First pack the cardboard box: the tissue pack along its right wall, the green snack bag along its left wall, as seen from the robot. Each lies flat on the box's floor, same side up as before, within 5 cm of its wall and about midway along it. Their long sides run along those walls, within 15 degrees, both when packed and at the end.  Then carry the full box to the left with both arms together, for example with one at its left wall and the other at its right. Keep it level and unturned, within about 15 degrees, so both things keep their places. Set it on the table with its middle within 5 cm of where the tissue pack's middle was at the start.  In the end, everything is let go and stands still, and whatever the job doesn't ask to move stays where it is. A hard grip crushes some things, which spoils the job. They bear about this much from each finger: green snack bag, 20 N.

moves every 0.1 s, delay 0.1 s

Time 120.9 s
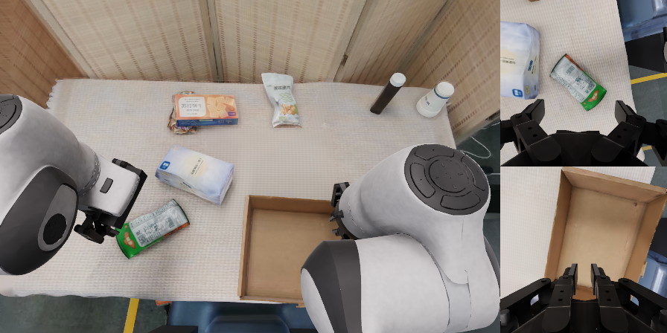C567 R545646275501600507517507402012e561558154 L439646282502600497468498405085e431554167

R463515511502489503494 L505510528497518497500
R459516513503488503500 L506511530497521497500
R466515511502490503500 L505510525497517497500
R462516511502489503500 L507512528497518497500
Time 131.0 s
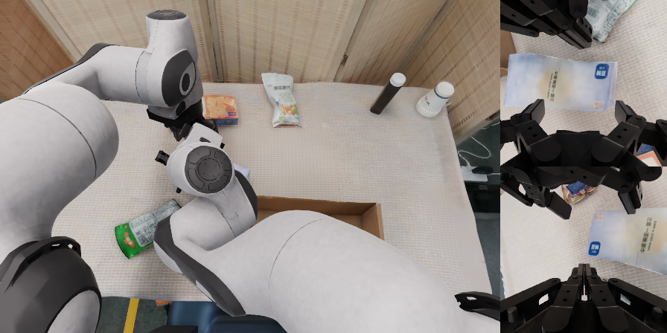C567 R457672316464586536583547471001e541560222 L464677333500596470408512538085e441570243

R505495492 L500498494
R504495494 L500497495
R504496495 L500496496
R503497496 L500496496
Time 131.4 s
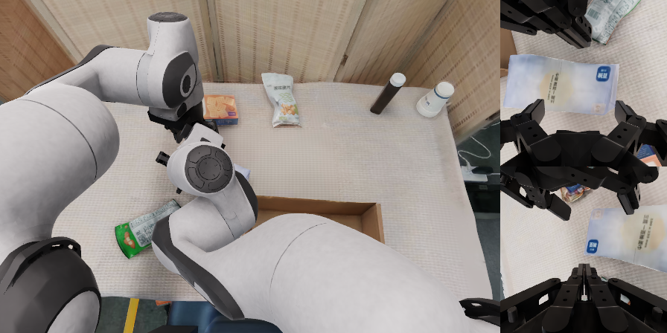C567 R458671315464587535583546470001e541560221 L464677332500595470408512537085e441570242

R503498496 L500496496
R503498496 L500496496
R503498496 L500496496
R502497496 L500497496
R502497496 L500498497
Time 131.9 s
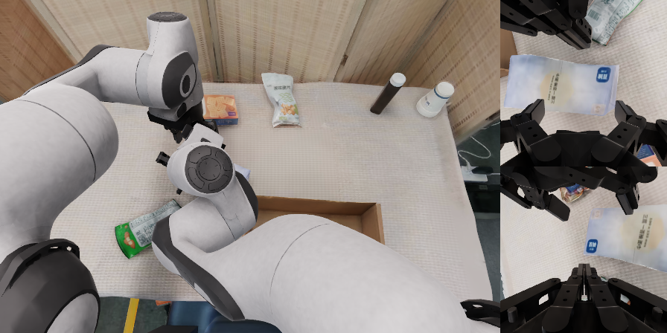C567 R458671315464587535584546470001e542560220 L464676331500595470407511536085e441569242

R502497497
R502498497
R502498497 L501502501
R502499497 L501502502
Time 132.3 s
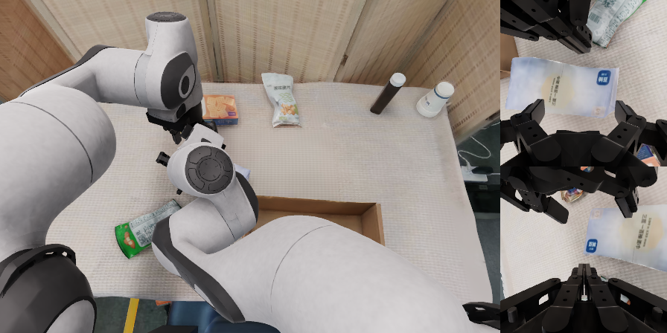C567 R458671314464587535584546470001e542559220 L464676330500595470407511536085e441569241

R501498498 L501501502
R501498498 L501501502
R501498498 L501501502
R503501495 L505503504
R505503493 L509506506502501500500
R509510486500502500499 L520512509503502499500
R512516482500503500499 L529518513503504499500
R515521477500504500499 L536524516503505499500
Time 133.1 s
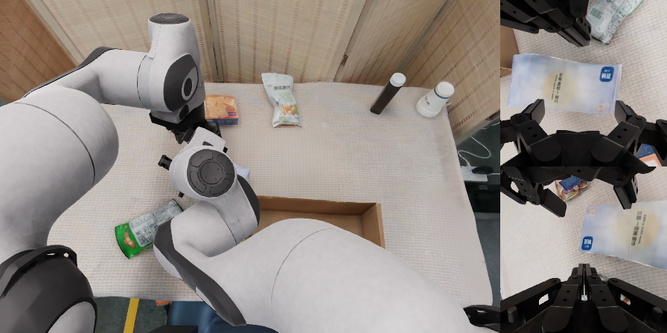C567 R459673312465587534584545470001e542559219 L466676331501596472408511537085e441569241

R516524475499506500499 L541530520503505500500
R512516481500505501499 L531526519502504500500
R510518484501504501499 L526529521502503500500
R509520486501504501499 L522531522502503500500
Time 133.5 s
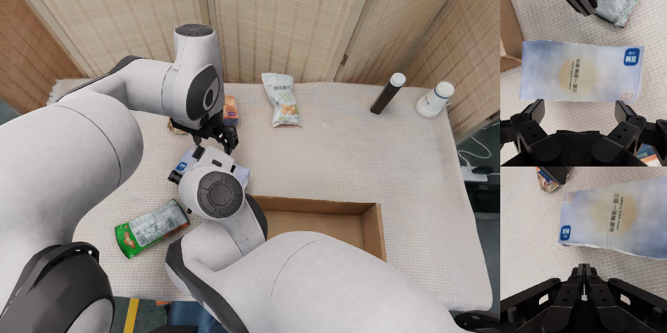C567 R464680306467588534583544466001e541559219 L477682333501597475410511541085e444571243

R507527490501504500499 L516536521502502501500
R503531493 L512539518
R498530497 L508536516
R494531501 L505533515
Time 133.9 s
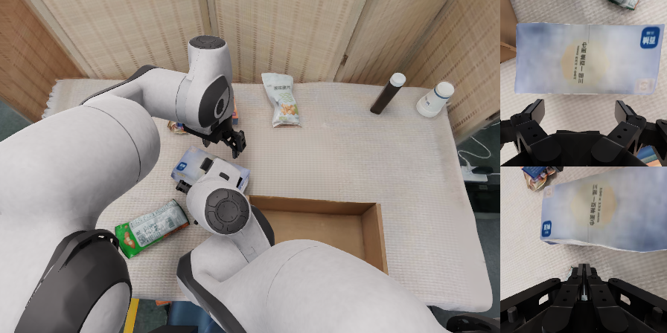C567 R467686302469588535582543464001e539559219 L481691335501597477410511543085e446575247

R493530503 L503528514
R493528505 L503523514
R492524505 L502520513
R492521506 L502518513
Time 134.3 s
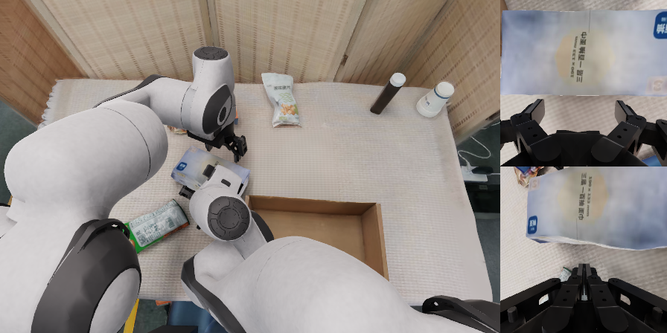C567 R468692301469589535582543463001e536561221 L482697335501597477410511543085e447578250

R491517506 L502516513
R490516507 L502516513
R490517507 L502516513e500516513
R490517507 L502517513e500516513
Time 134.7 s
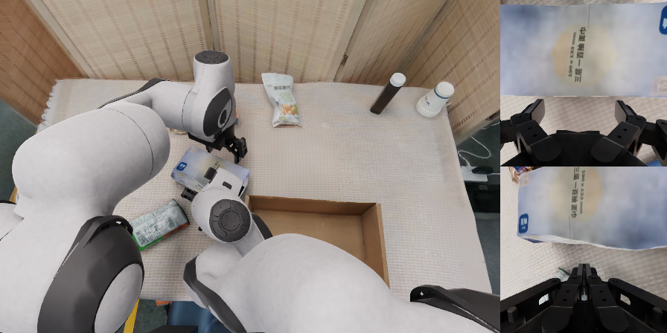C567 R468695301469589535582543463001e535563223 L482700335501597477410511543085e447579251

R490516507 L502515512
R490513507 L502512512
R489511508 L501510512
R489509508 L501508513
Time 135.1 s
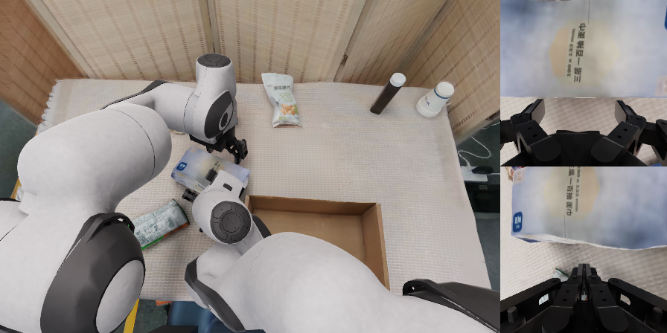C567 R468697300469589535582543463001e534564224 L482702335500597477410510543085e447580252

R489508508 L502508513
R489509508 L502508512
R490509508 L502508512
R490509507 L501509511
R490509507 L501509512
R490509507 L501509512
R490509507 L501509511
R490509507 L501509511
R491509507 L502509511
R493508505 L502509511
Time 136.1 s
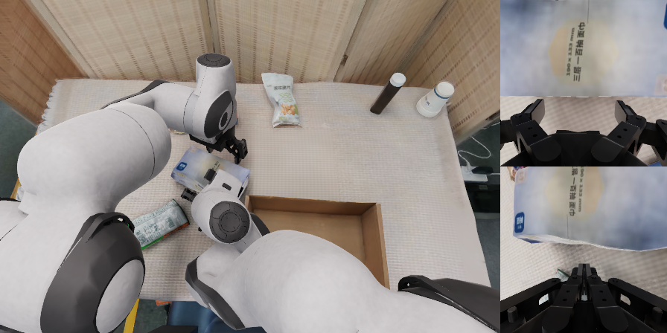C567 R467698301469588535582544463001e533565225 L482702335500597477410510543085e447580252

R496505504 L502509512
R498501502 L501509512
R499498501 L501509512
R499497500 L501508512
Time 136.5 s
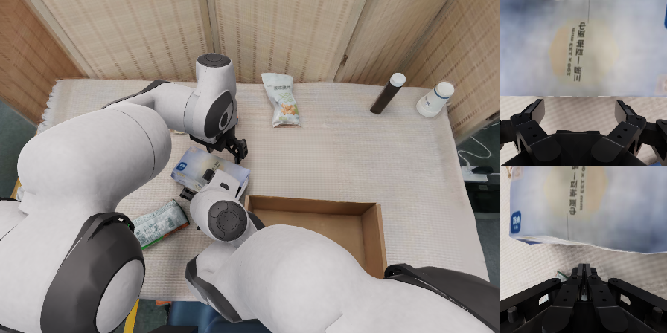C567 R466700302468588535582544463001e531566228 L482702335500597477410510543085e447580252

R499497500 L501508512
R499497500 L501508512
R500497500 L501509511
R500497500 L501509511
R500498500 L502508510
R500498500 L502506510
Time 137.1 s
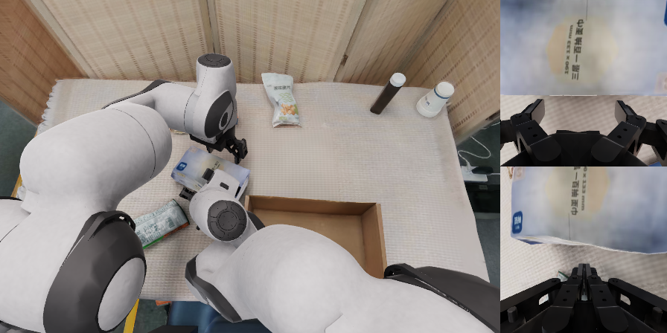C567 R466700303468588535582544463001e531567228 L482703336500597477410510543085e447581253

R500498500 L502504509
R500498500 L501503508
R500498500 L501502506
R501498499 L500502505
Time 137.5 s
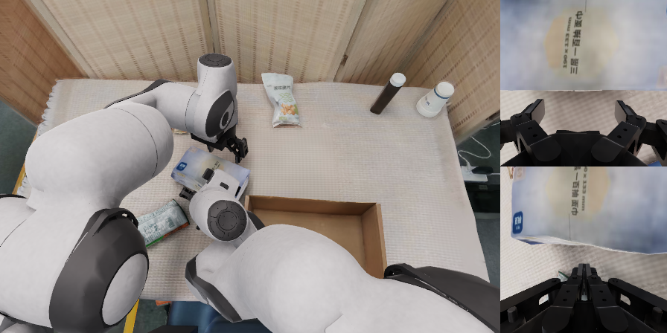C567 R466700303468588536582544463001e531567228 L482703337500597477410510543085e447582254

R501498499 L500502504
L500502504
L500502504
R501498501 L499502502
R502498503 L498502501
R503498508 L495502498
R505499513 L493502494
R507499517 L491502489
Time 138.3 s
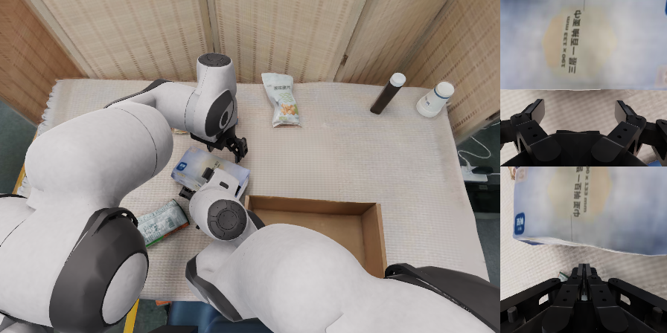C567 R466699303468588536582545464001e532567228 L482704337500597477410510543085e447582254

R508500519 L489502485498501500500
R508501518500501500499 L488501481497502501500
R507501517 L488499479496502502500
R506501515501501500499 L488497479496502502500
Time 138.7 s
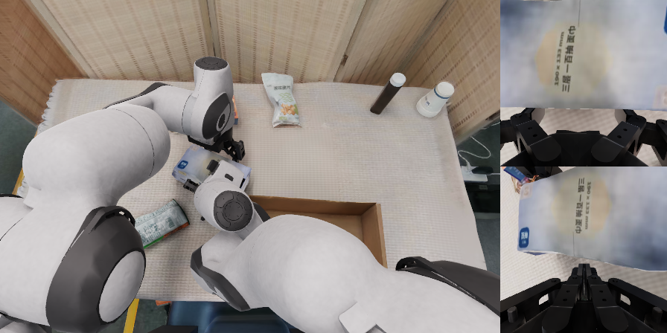C567 R468698308468587537581546463001e534567229 L480705335500597475410510542085e446582254

R508501516 L487497476495503502500
R508497516 L487494476495503502500
R508494516 L487491476495503502500
R508483515 L487480476495503502500
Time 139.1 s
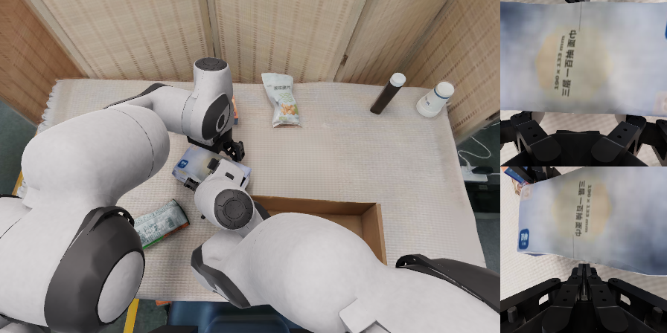C567 R468698309468587538581546463001e534567230 L480705335500597475410510542085e446582253

R508472515 L487469477495503502500
R510455514 L488452476495503502500
R512440512 L489439475495503502500
R514431510 L491431475495503502500
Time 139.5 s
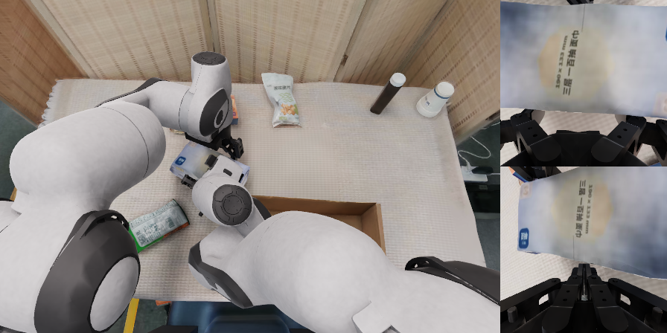C567 R467693310467587537581547464001e536565228 L479699335499597476410510542085e445579251

R516427509 L492429474494503502500
R517439508 L493442473494502501500
R518453507 L494456473493502501500
R519471507 L495475473493502500500
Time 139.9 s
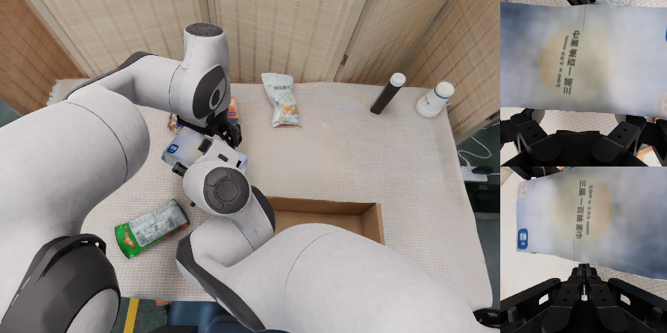C567 R466675310467587537580547463001e543559219 L478681336498597478410508543085e444573245

R519485508 L495489474492502500500
R519492508 L495496474492501500500
R519494509 L495498475492501500500
R519494509 L495498475492501500500
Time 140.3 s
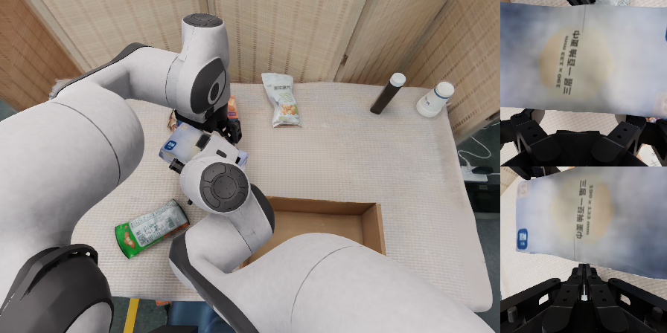C567 R466671310467587537580547463001e545557215 L478677335497598478410507543085e444571243

R519494509 L495498475492501500500
R519494509 L495498475492501500500
R519494509 L495498475492501500500
R523492505502497499499 L499496473492499500500
R528489502502495499499 L502494472492496500500
R537484498503491498499 L511489468493490500500
R538483497503491498499 L510489469493490499500
R546477492504488497499 L516483465493487499500
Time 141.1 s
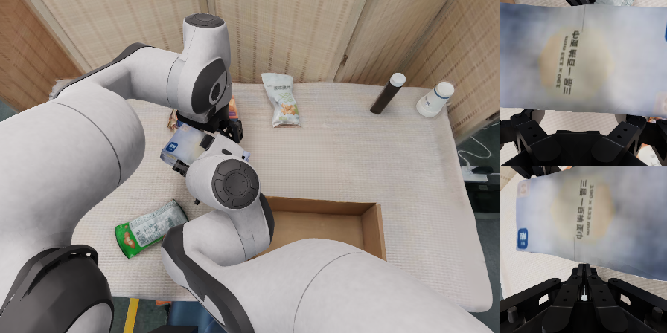C567 R468671309464587535582547467001e546556213 L479677335498597478408507539085e444571243

R541477493504489497499 L513483465493488499500
R546475489505486497499 L517481461493485499500
R550474486505483497499 L520480457493482499500
R546476488505485497499 L518482457493484499500
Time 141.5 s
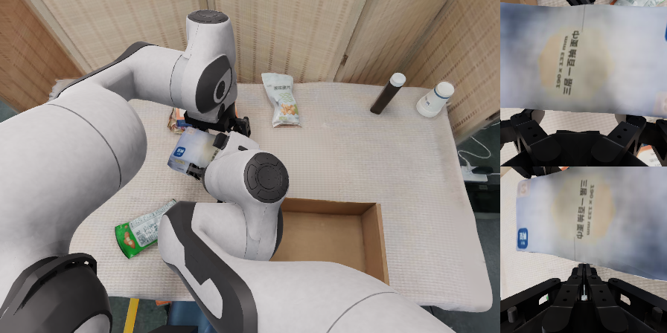C567 R476667306460587529586546478001e547554205 L484673333501597478404507527085e445569241

R549478486504483497499 L522484455493482499500
R550480485504481497499 L524487452493480499500
R542484489504485498499 L520491455493483498500
R544486489505483498499 L523492454493482498500
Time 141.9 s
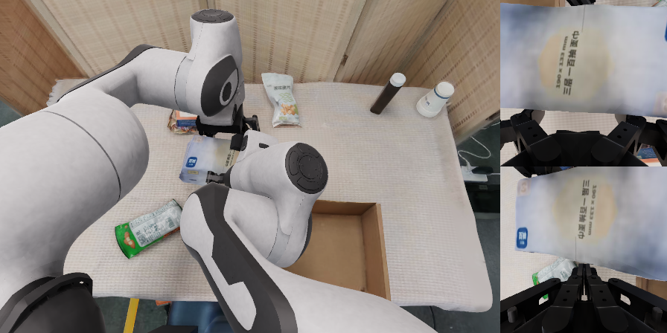C567 R488664300459589521590543495001e548552194 L490670329505597477401508509085e445567238

R545488488505481498499 L525493452493480498500
R536489492505485499499 L520494456493483498500
R539489491505483498499 L524494453493482498500
R542489490506480497499 L527493451493480497500
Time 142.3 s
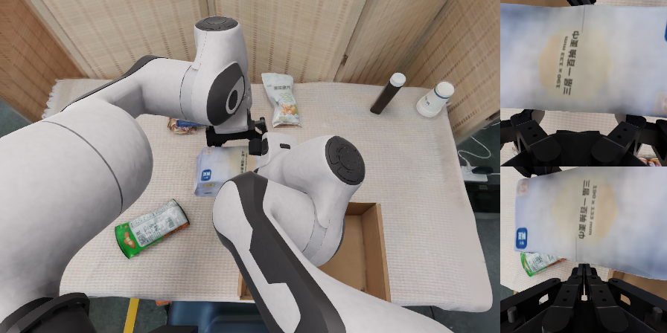C567 R498663296457589513590542510001e550551188 L496670324510597477401508491085e446565235

R534489493506484497499 L523493455494484497500
R536489492505482497499 L527492452494482497500
R539489491506479497499 L530492449494480497500
R544490488506475497499 L535492446493476496500
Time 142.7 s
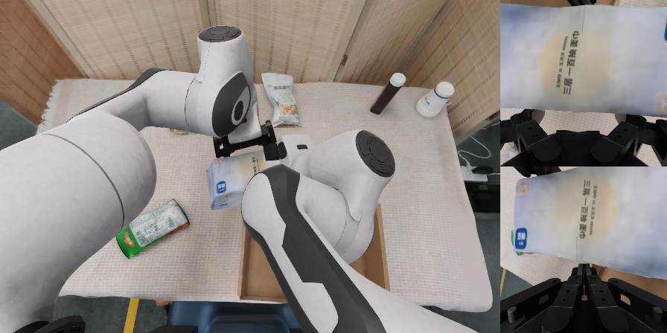C567 R509663292458591506588539526001e552551185 L501669319515596478404508473085e447563231

R546490487506474497499 L539492443493474496500
R545491487506473497499 L540492442494474496500
R542492487506473497499 L540492441494474496500
R538493487507472498499 L540492441494474495500
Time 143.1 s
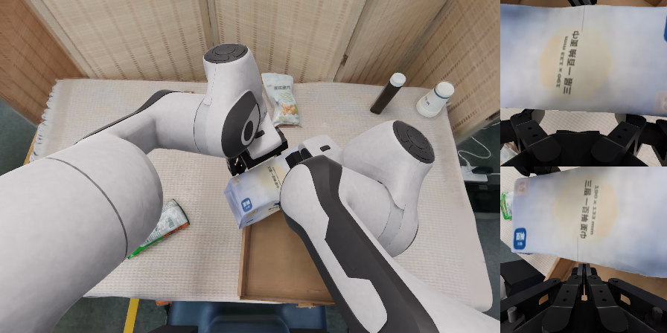C567 R524662287462592496580535548001e553551182 L510669312522596481415509449085e447560226

R535493487507472498499 L540492441494474495500
R533494488507472499499 L541491442495474495500
R531494488506472499499 L542491442495474495500
R529495487506472500499 L543491442496474494500
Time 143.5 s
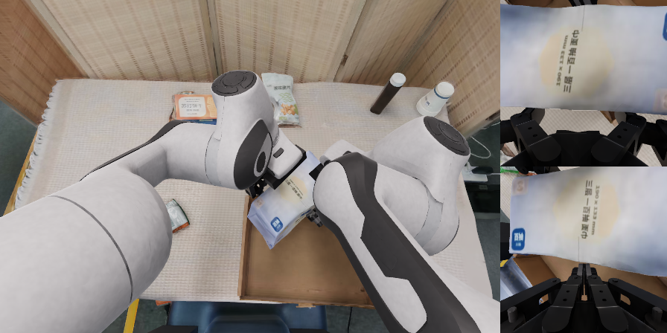C567 R540663282468594489566530569001e555551181 L519670303528595486432509427085e448557219

R527496487506471501499 L544491443496474494500
R525496487506471501499 L545490444497474494500
R523497487506471501499 L545490445497474494500
R521497487506471502499 L546490446498474493500
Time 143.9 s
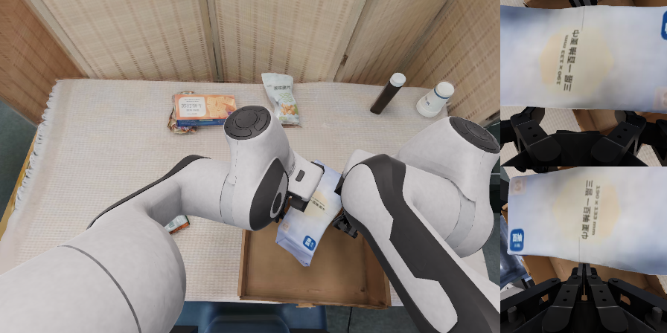C567 R554664278475595484546526585001e556551181 L529671293533594493454510412085e449555212

R520498486506471502499 L547489448498474493500
R518499484505472503499 L548489449499475493500
R516500483504473504499 L548489450499476493500
R513502481503478504499 L547491454499481494500
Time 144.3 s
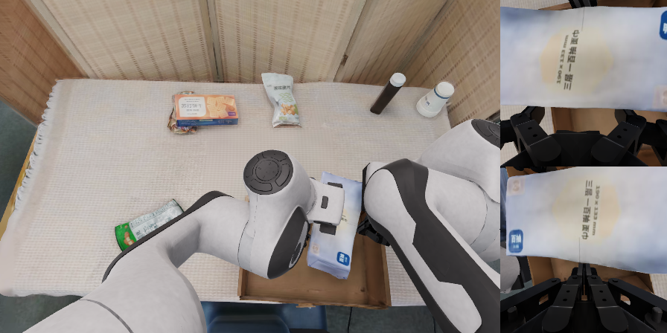C567 R567665275482597481522523595001e558551181 L539671283537593503480511403085e450554207

R509505479502483505499 L545493459499486495500
R501517481502489505499 L538506468500493496500
R495528484501493504499 L532518476501498497500
R488540488502495504499 L526532485
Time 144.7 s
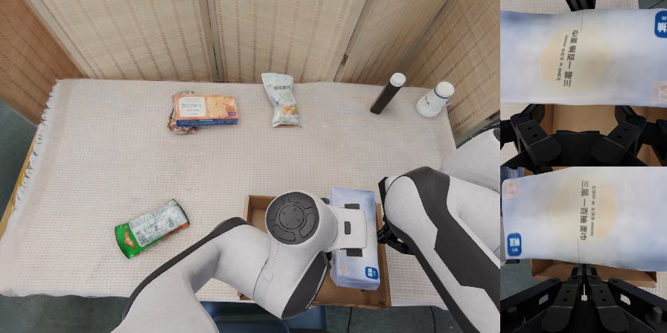C567 R577667271484597479509522597001e559551181 L548673273539592508496511401085e452554205

R484548492501495503499 L522543490
R482548495500495503499 L520543494
R483550496499496504499 L521545495
R484547497498496504499 L521541497500503498500
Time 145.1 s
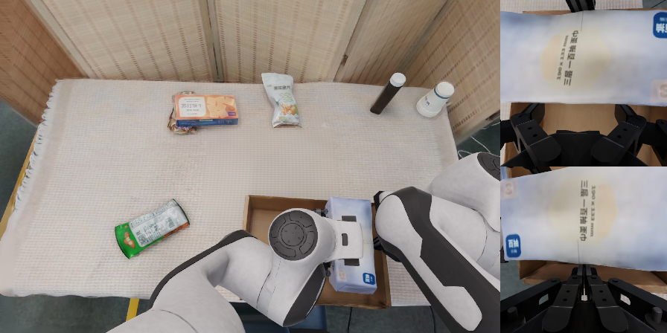C567 R578679269485597481508520598001e560551185 L549684271539592509498511401085e456557212

R484542498498496504499 L521536498501503498500
R485536498499496504499 L523530500501504498500
R486529499499497505499 L524523501502504498500
R487524498500497505499 L524518501502504498500
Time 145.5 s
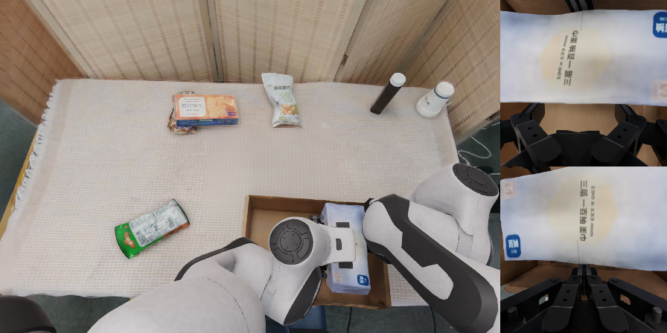C567 R579690268487597480507521597001e562551194 L550695270539592508499510400085e461561220

R486519499500498505499 L523513502502504498500
R484516499500498505499 L521510502502504498500
R482515499500498505499 L519509502502504498500
R481514499500498505499 L518508503503504498500
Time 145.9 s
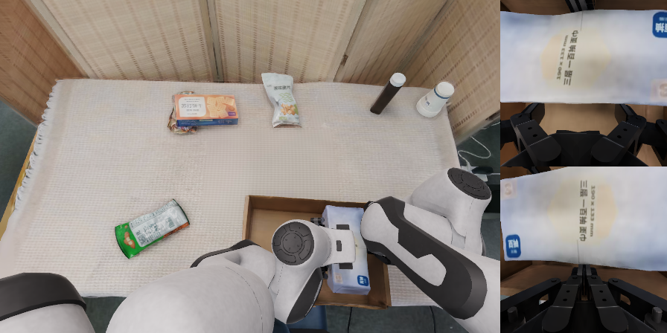C567 R581695268487597479507522597001e563552199 L552700270539592508499509400085e464564224

R481514499500498505499 L518508502503504498500
R480514498500498505499 L517508502503504498500
R480513498500498505499 L517507502502505498500
R480511498500498505499 L517505502502505499500
